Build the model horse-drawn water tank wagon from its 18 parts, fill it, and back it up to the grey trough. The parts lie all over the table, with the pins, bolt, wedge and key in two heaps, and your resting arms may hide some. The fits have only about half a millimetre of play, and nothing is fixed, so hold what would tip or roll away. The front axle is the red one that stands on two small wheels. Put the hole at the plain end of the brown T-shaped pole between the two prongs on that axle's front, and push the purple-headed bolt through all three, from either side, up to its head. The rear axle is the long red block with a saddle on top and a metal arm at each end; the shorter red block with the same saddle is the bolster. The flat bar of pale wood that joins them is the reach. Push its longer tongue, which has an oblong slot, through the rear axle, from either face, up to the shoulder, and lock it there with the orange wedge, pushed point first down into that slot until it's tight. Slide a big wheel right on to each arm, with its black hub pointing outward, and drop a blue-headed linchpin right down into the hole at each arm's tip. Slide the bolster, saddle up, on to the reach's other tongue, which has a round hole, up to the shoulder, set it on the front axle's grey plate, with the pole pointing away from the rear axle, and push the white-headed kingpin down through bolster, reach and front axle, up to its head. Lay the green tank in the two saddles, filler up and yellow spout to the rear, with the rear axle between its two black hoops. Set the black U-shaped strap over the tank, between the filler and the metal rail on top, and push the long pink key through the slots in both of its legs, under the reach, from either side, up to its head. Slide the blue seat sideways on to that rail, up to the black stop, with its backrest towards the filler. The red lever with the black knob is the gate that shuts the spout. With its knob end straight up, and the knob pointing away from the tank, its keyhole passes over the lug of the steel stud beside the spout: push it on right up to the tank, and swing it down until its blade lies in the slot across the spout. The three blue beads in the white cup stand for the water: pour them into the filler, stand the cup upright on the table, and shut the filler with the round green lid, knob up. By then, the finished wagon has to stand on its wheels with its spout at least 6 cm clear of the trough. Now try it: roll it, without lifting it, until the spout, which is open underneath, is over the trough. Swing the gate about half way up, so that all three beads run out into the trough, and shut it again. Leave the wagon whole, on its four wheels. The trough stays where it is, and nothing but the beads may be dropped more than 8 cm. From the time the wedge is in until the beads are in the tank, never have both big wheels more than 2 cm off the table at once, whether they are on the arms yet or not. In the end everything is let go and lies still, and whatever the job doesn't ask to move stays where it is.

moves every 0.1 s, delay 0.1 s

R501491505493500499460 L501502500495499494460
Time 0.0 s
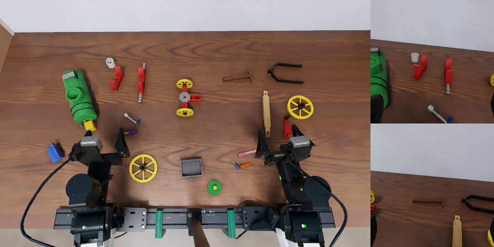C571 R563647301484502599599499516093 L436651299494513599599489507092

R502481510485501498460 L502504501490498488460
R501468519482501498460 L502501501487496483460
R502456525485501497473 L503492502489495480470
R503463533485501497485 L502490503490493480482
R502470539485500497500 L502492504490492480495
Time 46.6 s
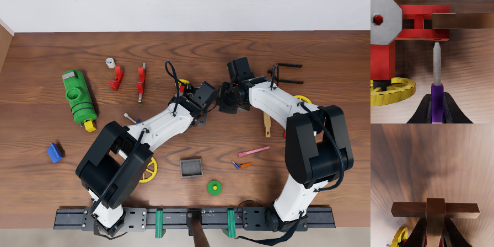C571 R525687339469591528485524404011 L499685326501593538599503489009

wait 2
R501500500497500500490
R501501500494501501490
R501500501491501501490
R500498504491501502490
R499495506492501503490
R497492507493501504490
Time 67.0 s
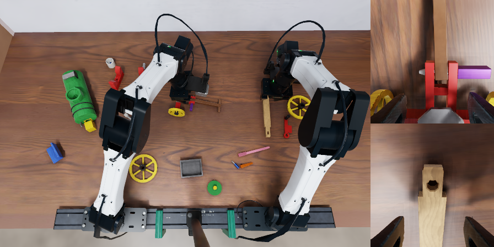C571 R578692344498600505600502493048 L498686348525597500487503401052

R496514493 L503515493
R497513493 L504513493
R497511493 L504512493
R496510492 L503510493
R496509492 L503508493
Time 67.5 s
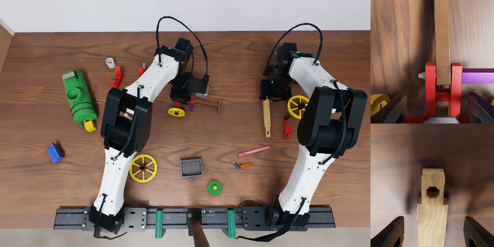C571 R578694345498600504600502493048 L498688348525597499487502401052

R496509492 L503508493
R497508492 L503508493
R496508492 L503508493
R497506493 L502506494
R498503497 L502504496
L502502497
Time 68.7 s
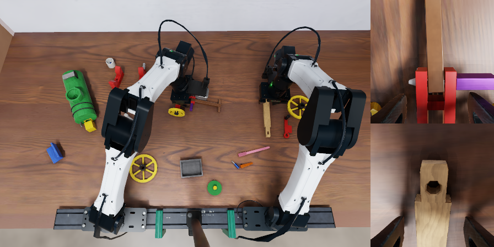C571 R578696343498600502600503493048 L498690347524597498486501401052

R500500500500500500462 L500499500501500500460
R500500500500500500482 L499499500501500500481
R500500500500500500487 L499499499500500501486
R500500500500500500487 L499499499500500501486
R500500500500500500487 L499499500500500501486
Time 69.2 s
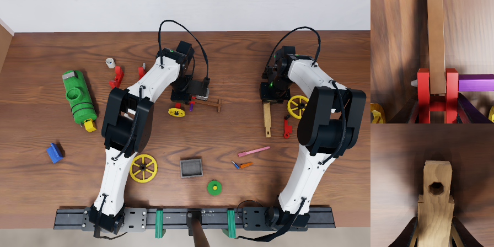C571 R578696343498600502600503493023 L499690347525597498486501401028

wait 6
R500494499 L501498502501496500490
R500487499 L502496503500491500490
R500483499 L502497502499485500490
R500479502 L503497504500481499490
R501479506 L503496504500479499490
R501480508504500500490 L504496504500479499490
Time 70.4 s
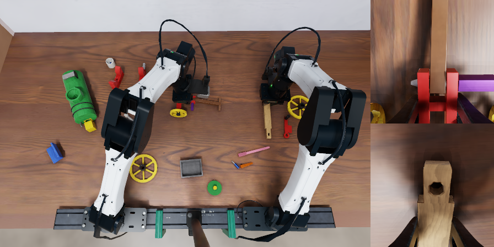C571 R578696340497600499600503493023 L498690347524597501501501400028

R501480509505500500490 L503497504500479499490
R500481509505500500490 L503497504501480499490
R500481509505500500490 L503497504500480499490
R500481509505500500490 L503497505500480499490
R500482508504500500490 L502497505501481498490
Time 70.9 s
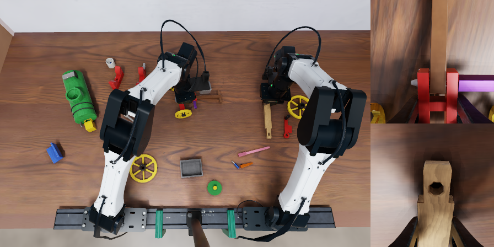C571 R578695341497600499600503493023 L499690348522597506525501403028

R500484507504500500490 L502497505501481498490
R500489505503500500490 L501497504500480499490
R500494502 L501497504500480499490
L501497505501478499490
L500497505501478499490
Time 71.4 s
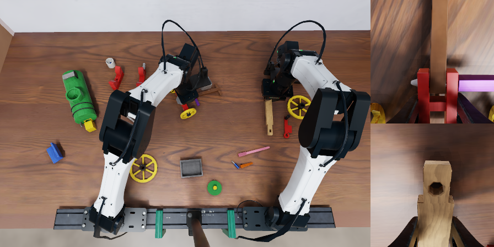C571 R578691343498600503600503493024 L499690349520597512546501411028

L499497505501476499490
L499497505501474499490
L498497505501473499490
L498496505501472499490
L497497505501471499490
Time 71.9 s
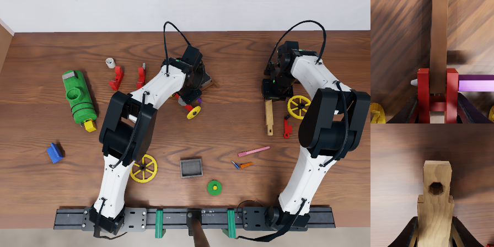C571 R578691343498600503600503493024 L499690349516597517570502428028

L496497505501470499490
L496497505501470499490
L495496504501470499490
L494496504502470499490
L494496504502470499490
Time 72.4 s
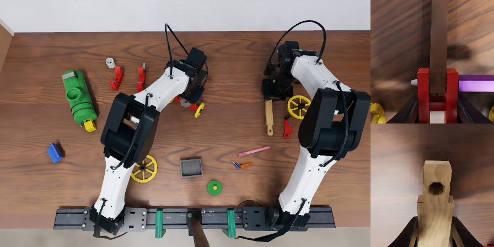C571 R578691343498600503600503493024 L499690348509597521590502456028

L493496504502471499490
L492496504502471499490
L492496503502473500490
L492496503502474500490
L493497502501477500490
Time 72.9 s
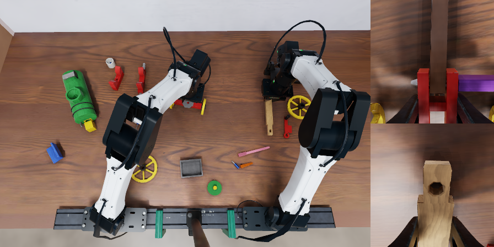C571 R578691343497600503600503493024 L498690347501597524599502486028

L494497502501480500490
L496498503502485500490
L496499504502489500490
L497499504501493500490
L497500503501496500490
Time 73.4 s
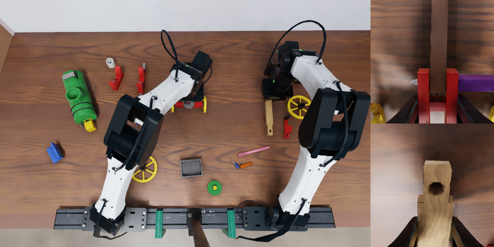C571 R578691343497600503600503493024 L497690346498597525600502503028

L498500503
L498500503
L498500503
L498500503
L498500503
L498500503
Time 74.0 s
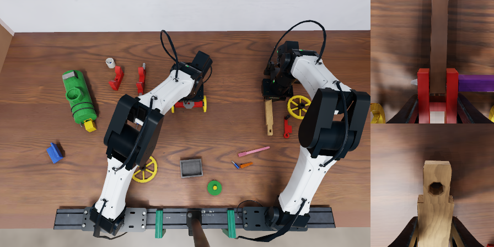C571 R578691343497600503600503493024 L497690346497597525600502504028

L498500502
L499500502
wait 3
L500500501500500500530
L500500501500500500530
L501500501500500500519
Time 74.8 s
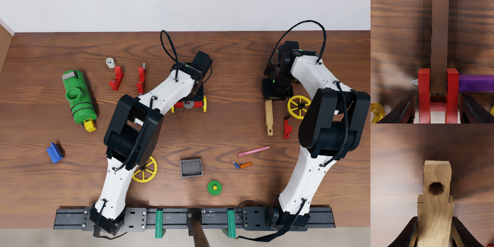C571 R578691343497600503600503493024 L496690347496597525600503505056

hold
hold
hold
L501498501
L502498501
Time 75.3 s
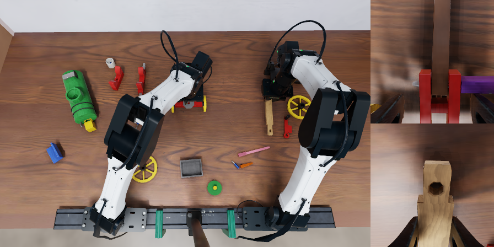C571 R578691343497600503600503493024 L496690347496597525600503505057

hold
hold
L500496498
L500491496
L500484495
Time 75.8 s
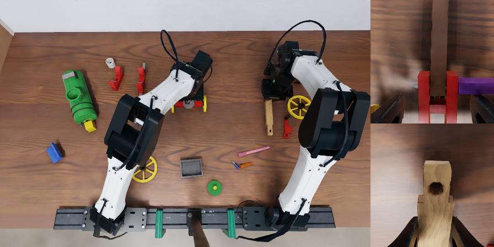C571 R578691343497600503600503493024 L496690347496597525600503505057

L501477496
L502472499
L503469501503500497500
L502470503504500497500
L500470505504499496500
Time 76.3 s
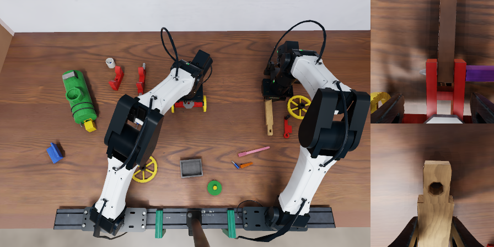C571 R578691343497600503600503493024 L495688345494597521600505505057

L498470506505500496500
L497470506505500496500
L490469509507501496500
L483469512508501495500
L472469515509501495500
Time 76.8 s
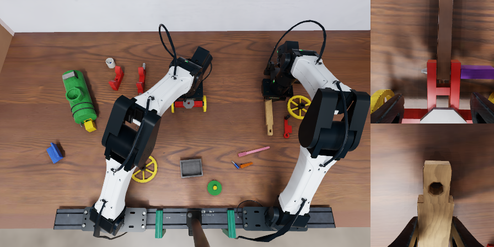C571 R578691343497600503600503493024 L494684347497597526600502505057

L463472513508502496500
L458476511509503497500
L457478509510504498500
L456480506510505499500
L456482504510505500500
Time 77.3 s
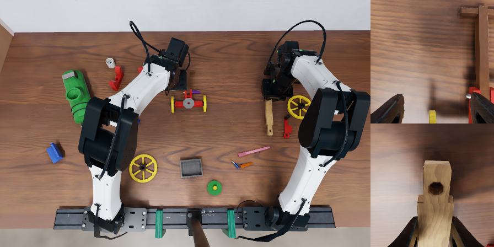C571 R578691343497600503600503493024 L479678354500592538600498506057

L466485500508505500500
L465487498508505501500
L463488497509505501500
L470488496507504501500
L470489495507504501500
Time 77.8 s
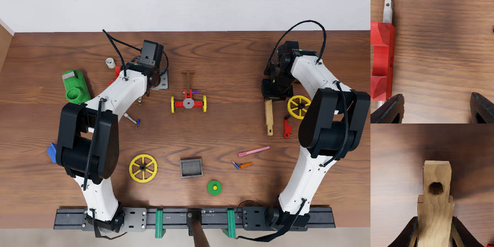C571 R578691343497600503600503493024 L463677356499588547600499504057

L474490495508504501500
L475492493507504501500
L477492492506503502500
L481493492505503502500
L484492492505503501500
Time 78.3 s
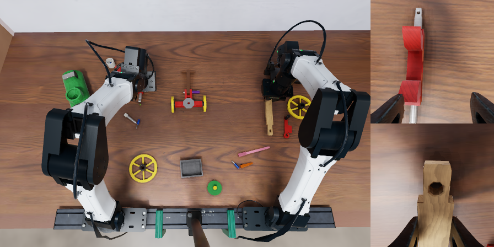C571 R578691343497600503600503493024 L455678356499584554600500502057

L485492493505503501500
L487492494505502501500
L491491494504502500500
L491492493503502500500
L490491494504502500500
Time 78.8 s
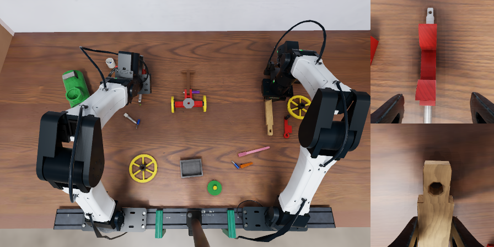C571 R578691343497600503600503493024 L451679355498583556600502501057

L489491494504502500500
L491491494503502500500
L495491494503502500500
L497490495503501500500
L497490495503501500500
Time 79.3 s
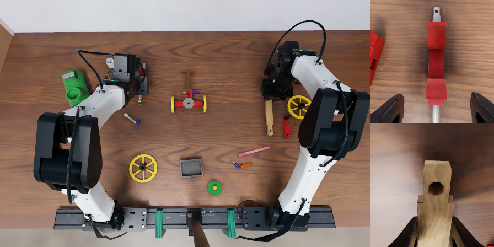C571 R578691343497600503600503493024 L449679355498582558600502500057

L497489495503501500500
L498489495
L498491497
L498495498
L499500498
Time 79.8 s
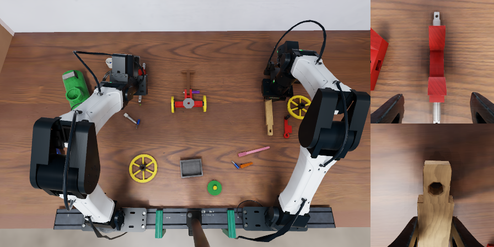C571 R578691343497600503600503493024 L448676354498580560600503500057

L500502499
L500500500
hold
L501509503500500500488
L501516506500500500488
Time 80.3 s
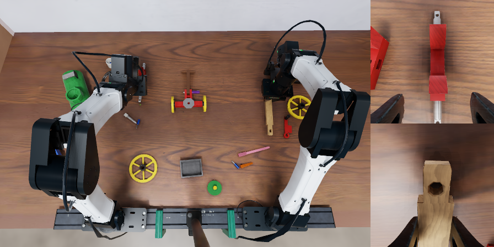C571 R578691343497600503600503493024 L448676354499580560600502499054

L501520505499500500493
L500528502496500500500
L500532500495500500500
L500530500495500500500
L500526499495500500500
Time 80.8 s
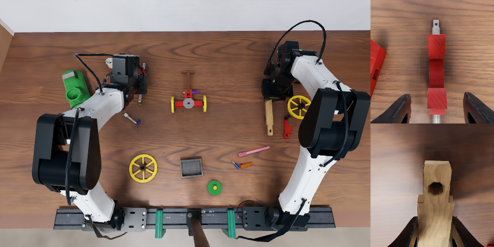C571 R578691343497600503600503493024 L449678357499577563600502499045

L500524499495500500500
L500523500496500500500
L500523501496500500500
L500522500496500500500
L500522501496500500500
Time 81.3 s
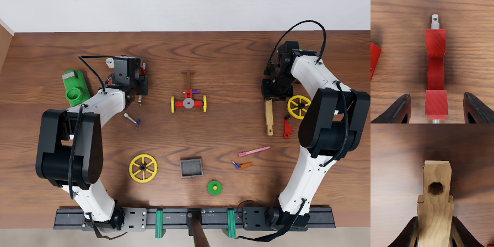C571 R578691343497600503600503493024 L449682358500578562600501499045

L499520501497500500500
L499519500497500501500
L499517500497500501500
L499517498496500501500
L499517498496500501500
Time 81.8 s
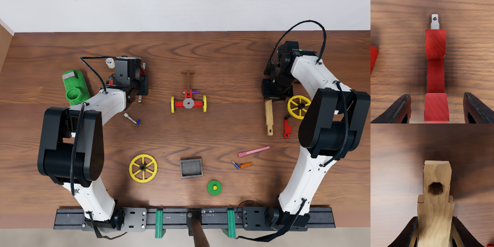C571 R578691343497600503600503493024 L449683359500578563600502498045

L499517498496500500500
L499517498496499500500
L499513499497499500500
L500505500
hold
L500499502
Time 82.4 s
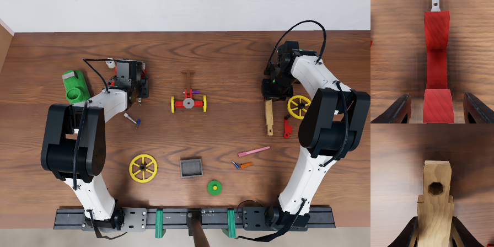C571 R578691343497600503600503493024 L449688358500580560600502498045

L500499502
L500499502
L500498502
L500498502
L500498502
L500498502
L500498502
L501498501
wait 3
L501500500500501500463
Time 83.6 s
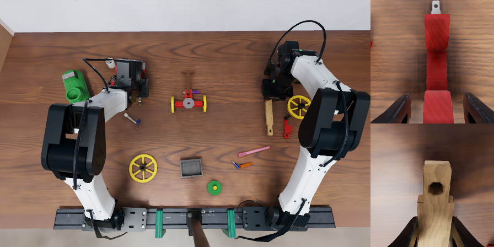C571 R578691343497600503600503493024 L449687358500580560600501499045

L500500500500501500463
L500500500500501500484
L500500500500500501489
L500500500500500501489
L500499500500500501489
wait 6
L502488499500502500490
L505476498499504500490
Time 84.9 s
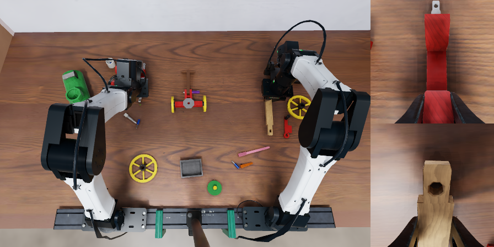C571 R578691343497600503600503493024 L449687358499580560600502499020

L511463494498509502490
L516452492498514503490
L514455499503513501490
L521452500505517501490
L525455493501521501490
